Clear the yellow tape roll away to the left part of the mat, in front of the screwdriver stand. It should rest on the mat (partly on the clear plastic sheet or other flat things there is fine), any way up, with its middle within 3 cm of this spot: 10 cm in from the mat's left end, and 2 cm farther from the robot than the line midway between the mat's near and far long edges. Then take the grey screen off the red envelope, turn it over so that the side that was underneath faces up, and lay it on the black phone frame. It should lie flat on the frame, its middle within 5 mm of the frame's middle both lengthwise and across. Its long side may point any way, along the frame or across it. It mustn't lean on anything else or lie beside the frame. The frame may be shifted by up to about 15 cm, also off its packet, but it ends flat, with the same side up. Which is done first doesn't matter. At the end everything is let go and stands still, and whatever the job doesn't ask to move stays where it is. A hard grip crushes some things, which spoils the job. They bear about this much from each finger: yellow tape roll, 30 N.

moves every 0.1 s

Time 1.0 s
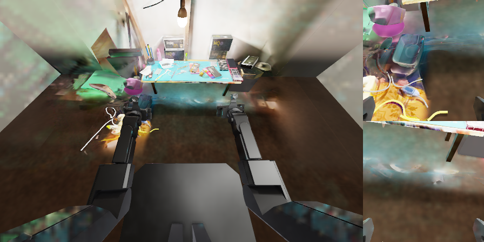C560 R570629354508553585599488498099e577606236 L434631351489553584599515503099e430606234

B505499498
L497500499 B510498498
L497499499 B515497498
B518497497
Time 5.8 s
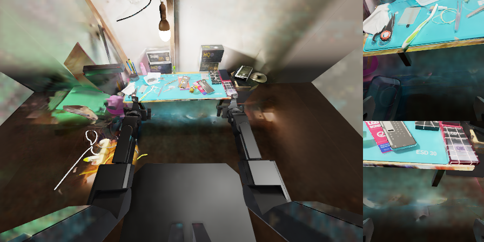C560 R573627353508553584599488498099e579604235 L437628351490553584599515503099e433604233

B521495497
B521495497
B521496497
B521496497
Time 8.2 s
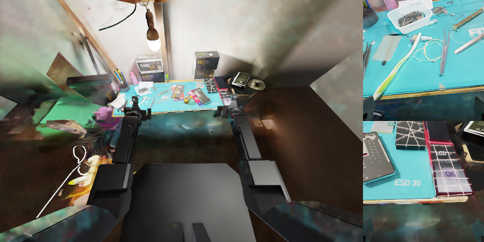C560 R571629352507553585599488499099e579606234 L435630348489553584599515503099e432606230

B520495497
B520496497
B520496497
B520496497
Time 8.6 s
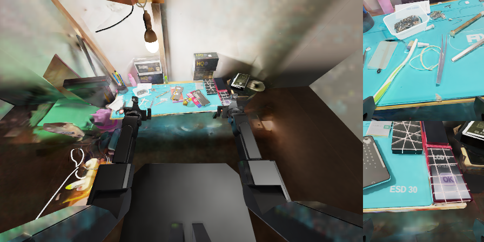C560 R569628352507553585599488499099e576605234 L433629349489553584599515503099e430605231

B520496497
B520496497
B521496497
B521496497
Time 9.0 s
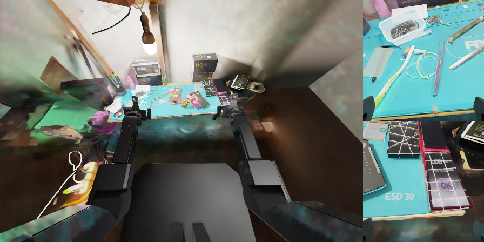C560 R570630351507553585599488500099e578607234 L434631347488553584599515504099e431607229

B521495497
B521495497
B520495497
B520496497
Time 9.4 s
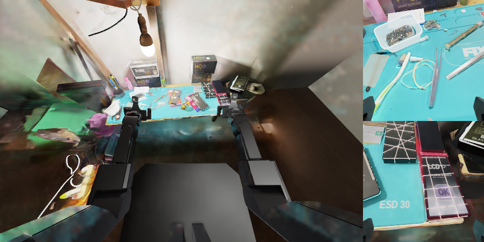C560 R568633354507553585599488499099e575610237 L432634351489553584599515503099e429610233

B520496497
B520496497
B521496497
B521496497
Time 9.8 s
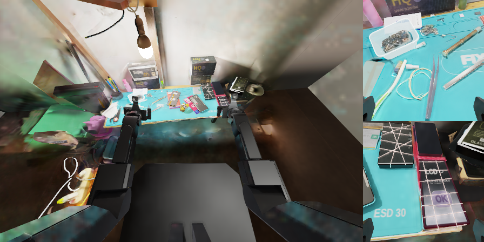C560 R569629351507553585599488499099e577606233 L433630347489553584599515503099e430606230

B521496497
B521495497
B520495497
B520495497
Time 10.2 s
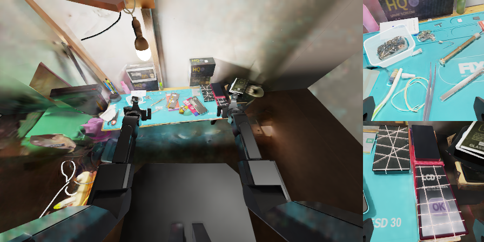C560 R572632350507553585599488500099e581609232 L436633345488553584599515504099e434609227

B520496497
B520496497
B520496497
B521496497
